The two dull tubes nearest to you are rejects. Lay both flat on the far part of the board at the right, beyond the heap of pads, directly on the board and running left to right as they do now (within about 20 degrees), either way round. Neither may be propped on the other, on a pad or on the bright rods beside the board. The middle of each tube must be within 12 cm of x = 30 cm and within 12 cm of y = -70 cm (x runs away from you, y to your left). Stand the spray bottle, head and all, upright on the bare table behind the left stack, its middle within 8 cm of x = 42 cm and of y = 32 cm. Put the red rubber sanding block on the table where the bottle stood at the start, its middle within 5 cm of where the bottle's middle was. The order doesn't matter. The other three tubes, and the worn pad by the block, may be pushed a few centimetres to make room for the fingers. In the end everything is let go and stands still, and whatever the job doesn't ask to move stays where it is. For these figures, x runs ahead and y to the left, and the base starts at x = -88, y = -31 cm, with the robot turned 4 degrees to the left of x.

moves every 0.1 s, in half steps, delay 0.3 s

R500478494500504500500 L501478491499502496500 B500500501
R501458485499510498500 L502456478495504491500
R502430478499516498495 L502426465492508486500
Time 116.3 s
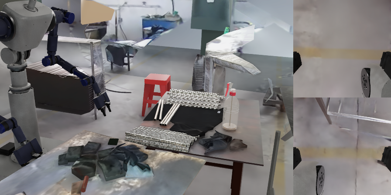C520 R347751645540590485466500406082e239657682 L422752845539591486466500406083e316655888 E500542

R502408471499522498495 L500406455491512482500
R504390464497526497493 L500390449490514480493
R501386463497526497495 L501384446490514480493
R505386456497528497493 L503384445488514479493
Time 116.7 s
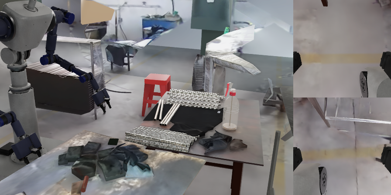C520 R348736641540590480455501411079e239657686 L422737838547586479460500408083e312653890 E500542

R509386450497532497495 L504384443488514479495
R515390439496534495493 L509386434486516480494
R518398429496536495494 L513392427486516480500
R526410415496538495492 L518400418486516480495
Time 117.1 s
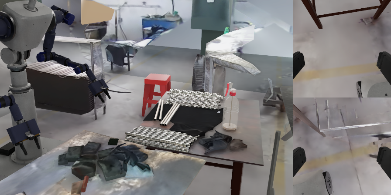C520 R349711632536588470436500423071e246659691 L423712826556576467449500414074e307650893 E500542

R530422405497540497494 L522406411484516480500
R537438394495542498493 L527412402485516482494
R543452388494542496494 L531418396485516482495
R545470382495542498493 L535430390485516482495
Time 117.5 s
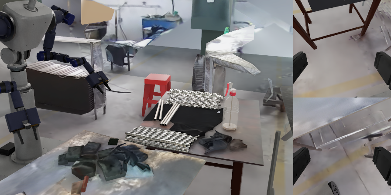C520 R353691614528586457417500444062e267663689 L426691809561563452438500421069e310651893 E500542

R547482382497540497495 L539438387484516485500
R547488382497538497494 L542444384484516487495
R547490382496538500495 L543450381486516486500
R543490394496534501494 L544454379484516487500
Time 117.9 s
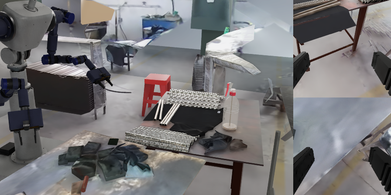C520 R362685590515584448404500473054e293662679 L433677787561550439429501430064e323657887 E500542

R538490402496532500500 L545458376485516489500
R526494433497522499500 L545462381486514490495
R518494452498514501500 L545460376485514489495
R509498478500508500500 L545458374485516489495
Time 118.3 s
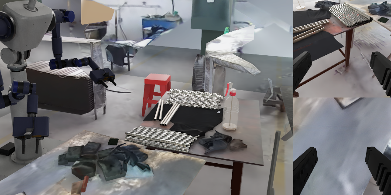C520 R371684566500582443400500500047e313657668 L441669761557539427421501439061e340661876 E500542

R504498494 L543458377484516491500
L545458376484514491500
L545458374484514491500
L539462387485514493495
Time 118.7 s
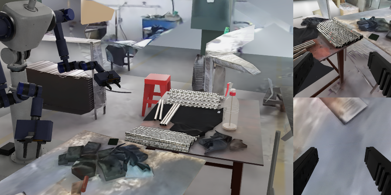C520 R373683560496581442400500506047e320653663 L451663736550527418415501448056e360661863 E500542

L537462399485514493495
L526470428490510495500
L516474451492506496500
L505484473
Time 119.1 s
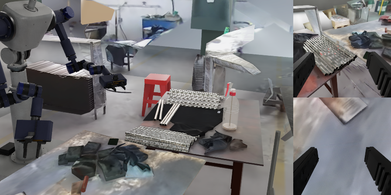C520 R373683560496581442400500506047e320653663 L459658712542516411410500457052e377656851 E500542

L500490489
L498492494
L498490494
L498490494
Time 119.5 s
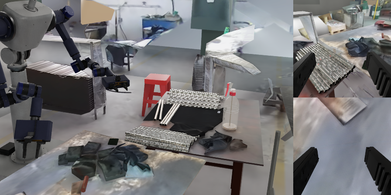C520 R373683560496582442400500507047e320653662 L461656706540513409408501460052e385652847 E500542

L499492496
L499496496
L499496498
hold
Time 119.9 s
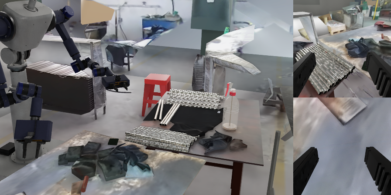C520 R373683560496582442400500507047e320653662 L461655706540513409408501460052e385652846 E500542

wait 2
B505501501
B510502502
B514503503
B517503504
B518504504
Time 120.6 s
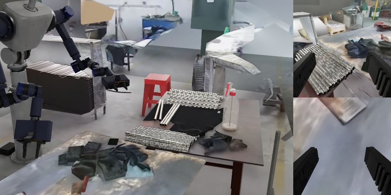C520 R373683560496582442400500507047e321653662 L461655705540512409408501460052e386652846 E500542

B519504504
B519504504
B519504504
B519504503
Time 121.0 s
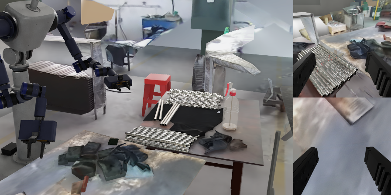C520 R380683560497582442400500506047e326653662 L466655706540512409409501459052e390652846 E500542

B518504503
B518504504
B518504504
B518504504
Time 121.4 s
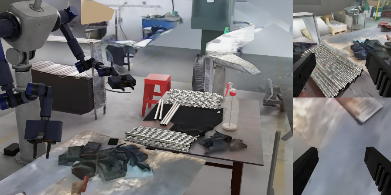C520 R386683559497582442400500505047e331653661 L472655706541512410409501459052e394652846 E500542

B518504504
B519504503
B519504503
B519504503
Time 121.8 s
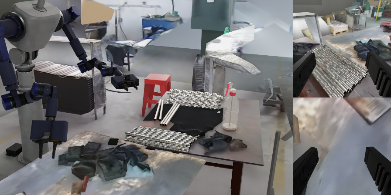C520 R392683559498582442400500504047e337653660 L477655707542512410409501458052e398652846 E500542

B518504504
B518504504
B518504504
B518504504
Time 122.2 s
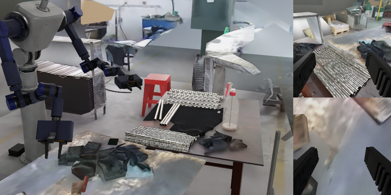C520 R398683559498582442400500504047e342653660 L482655707542512410409501458052e403652845 E500542

B518504504
B518504503
B518504504
B519504504
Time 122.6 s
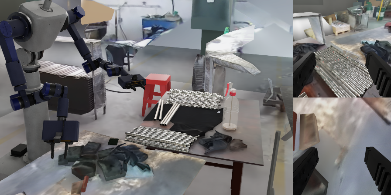C520 R405683559498582442400500503047e348653660 L488655707543512411410501457052e407652846 E500542

B519504503
B519504504
B519504504
B518504504
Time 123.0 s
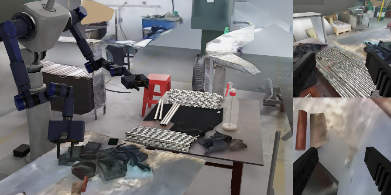C520 R411683559499582442400500502047e354653659 L493655708544512411410501456052e411652846 E500542

B518504503
B518504503
B518504504
B518504504
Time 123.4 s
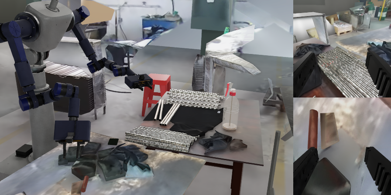C520 R418683559499582442400500502047e359653659 L498655709544512411410501456052e416652846 E500542

B518504504
B518504504
B519504503
B519504503
